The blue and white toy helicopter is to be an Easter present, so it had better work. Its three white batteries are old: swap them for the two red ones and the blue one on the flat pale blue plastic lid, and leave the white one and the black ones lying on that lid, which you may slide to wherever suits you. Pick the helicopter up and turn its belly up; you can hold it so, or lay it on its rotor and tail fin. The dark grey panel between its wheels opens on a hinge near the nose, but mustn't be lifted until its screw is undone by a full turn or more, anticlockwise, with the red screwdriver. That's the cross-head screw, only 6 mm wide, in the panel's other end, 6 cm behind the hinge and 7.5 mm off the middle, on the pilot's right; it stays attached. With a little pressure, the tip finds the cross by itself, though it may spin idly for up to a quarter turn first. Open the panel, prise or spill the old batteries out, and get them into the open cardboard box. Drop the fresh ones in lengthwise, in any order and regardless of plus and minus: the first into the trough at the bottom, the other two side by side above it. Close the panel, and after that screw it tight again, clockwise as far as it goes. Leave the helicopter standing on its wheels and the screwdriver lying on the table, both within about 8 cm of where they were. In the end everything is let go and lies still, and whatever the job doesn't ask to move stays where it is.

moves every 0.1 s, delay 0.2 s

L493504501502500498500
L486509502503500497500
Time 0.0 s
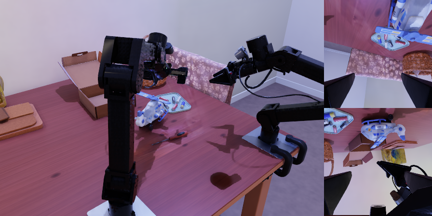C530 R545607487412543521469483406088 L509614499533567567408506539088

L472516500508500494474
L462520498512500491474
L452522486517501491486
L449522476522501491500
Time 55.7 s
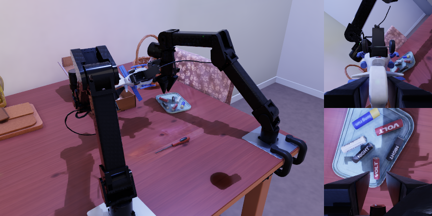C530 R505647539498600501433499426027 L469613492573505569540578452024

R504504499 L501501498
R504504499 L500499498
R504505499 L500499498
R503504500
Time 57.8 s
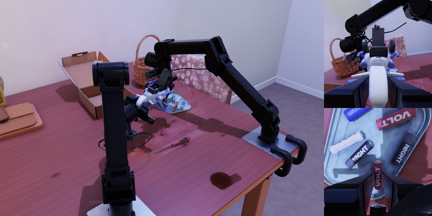C530 R503658542501600500433501426013 L488627486553496584582526449024

R499500500500500500494 L498500500
L498500500
L498500500
hold
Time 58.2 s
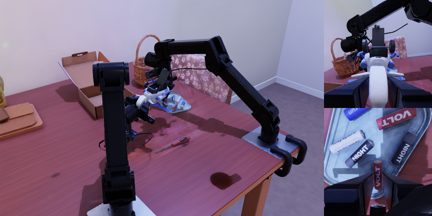C530 R503658542501600500433501426013 L488627486552495585583524450024

hold
hold
hold
hold
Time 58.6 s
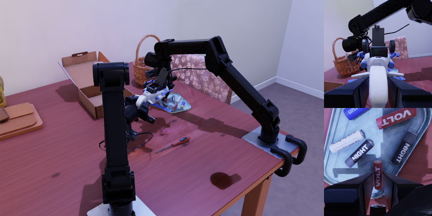C530 R503658542501600500433501426013 L488627486551495586584524451024

R501496500
R502493499
R509483496500499500490
R516474493501497500490
R526466484503488501490
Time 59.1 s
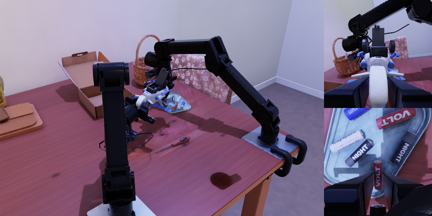C530 R504657541501600500433501426013 L488627486551495586584523451024

R533465476504481502490
R533464465506469502490
R531463457508460503490
R522461450510452502490
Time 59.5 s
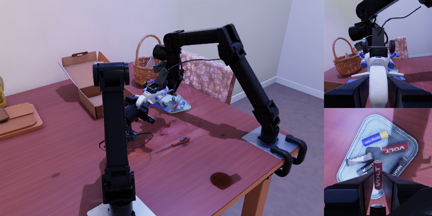C530 R515646533501600502446502416013 L488627486551495586584523451024

R516459449511449501490
R501458450512447500490
R493458449513446499490
R480459451513448498490
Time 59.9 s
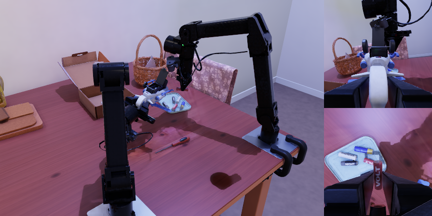C530 R522630514494599513502513401013 L488627486551495586584523451024

R471458455513451497490
R464463464512459497490
R463470470511464496490
R467482486507476496490
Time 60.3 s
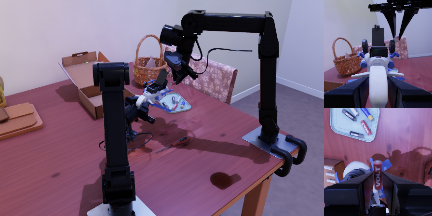C530 R513614496483596522561527426013 L488627486551495586584523451024

R472490498504485497490
R483497506502494498490
R491499507
R497498504
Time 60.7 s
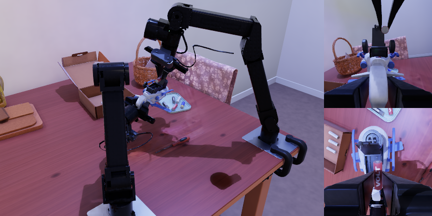C530 R499608491480595525580531449013 L488627486551495586584523451024

R500499502
R502499500
R502499500
R502499500
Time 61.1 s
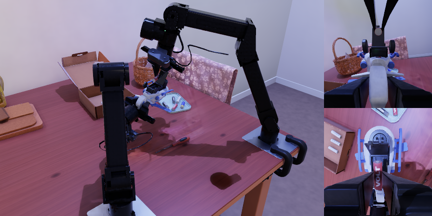C530 R497608493480595525581530450013 L488627486551495586584523451024

R502499500
R502499500
hold
hold
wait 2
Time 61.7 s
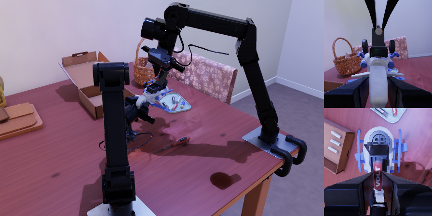C530 R497608493480595525581530450013 L488627486551495586584523451024

R498503500
R497506501
R495511501500499500490
R493515501500498500490
R492514500
R493511500
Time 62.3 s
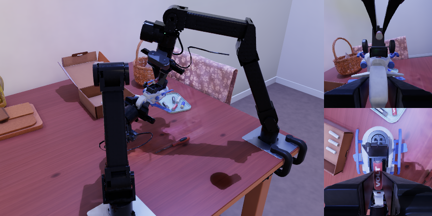C530 R497611493481595525581529450013 L488627486551495586584523451024

R494507499
R494504497
R495502495
R495502495
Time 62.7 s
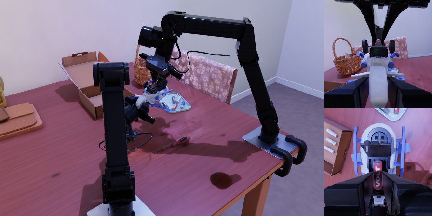C530 R495615493480595525582530451013 L488627486551495586584523451024

R496501496500500500514
R496501496499500501508
R497501496499500501505
R498501499
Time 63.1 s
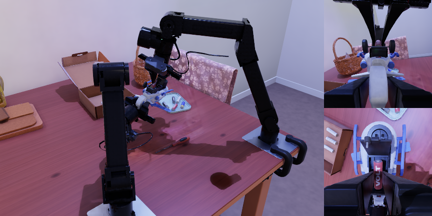C530 R495615492481595525582530452018 L488627486551495586584523451024

hold
hold
hold
hold
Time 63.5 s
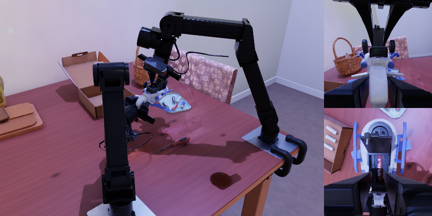C530 R494615492480595525582530451021 L488627486551495586584523451024

R500498499
R501495499
R508487498
R514482496
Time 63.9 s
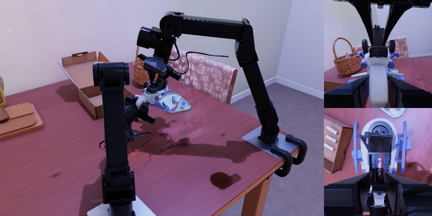C530 R494614492480595525582530451021 L488627486551495586584523451024

R526482491499501500500
R535486487499502500500
R544498491496514502500
R550509497493526503500
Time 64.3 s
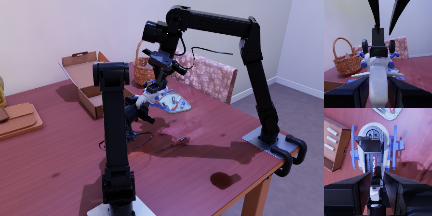C530 R502609489480595524581530450021 L488627486551495586584523451024

R551515510489543506504
R548517518487554508500
R541519523487561509500
R534520523487562509500
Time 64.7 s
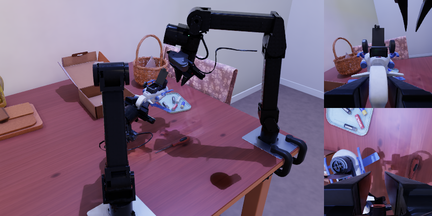C530 R523614491486597520548525416024 L488627486551495586584523451024

R524521524488563508500
R516521525489563507500
R506522527490564506500
R500523529491564505500
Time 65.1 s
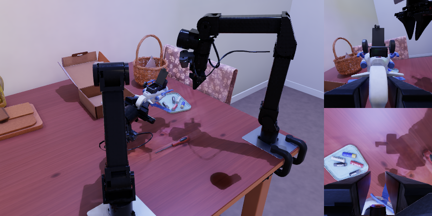C530 R533622500492599514471511405024 L488627486551495586584523451024

R490524531492564504500
R483524532492564503500
R471525534494565502500
R465525535494565501500
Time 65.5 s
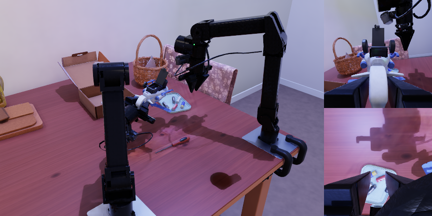C530 R530632510497600506411500454024 L488627486551495586584523451024

R465528531496556500500
R470530527497548499500
R482525517498530498500
R492519511500517499500
